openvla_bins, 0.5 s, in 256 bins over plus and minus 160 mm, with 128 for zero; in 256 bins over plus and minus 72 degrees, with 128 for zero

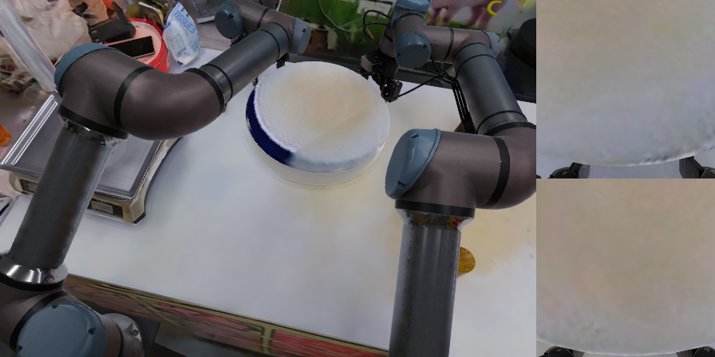R 313 -250 1114, -9 54 84, -50 -75 43, 87. L 0 -301 1130, 8 60 79, -80 52 -31, 87. Camera 851, 2 -50 -86

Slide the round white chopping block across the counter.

123 146 117 126 125 129 255 124 147 116 128 128 128 255
